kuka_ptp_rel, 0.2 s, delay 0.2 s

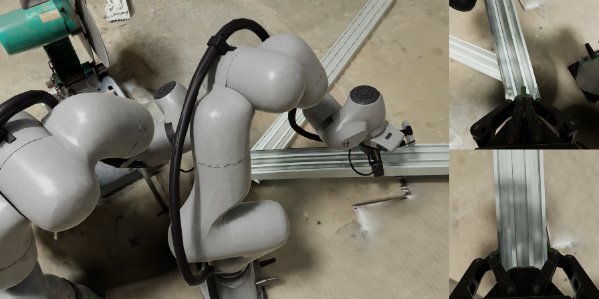R joints -6 30 -56 -138 29 168 23, 181 -750 90, -14 -35 -92, -97 24 5, 89. L joints -70 18 14 -125 -59 144 109, 284 -310 123, -23 -45 -86, -90 43 1, 0. Camera -254 -143 1107, 51 -14 -85, -26 -97 0

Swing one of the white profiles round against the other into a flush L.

R: PTP_REL {A1 0.29, A2 -0.92, A3 -2.35, A4 -2.23, A5 0.07, A6 0.68, A7 0.57}
R: GRIP(49.7)
L: PTP_REL {A1 0.25, A2 0.22, A3 -0.32, A4 0.33, A5 0.07, A6 -1.27, A7 1.52}
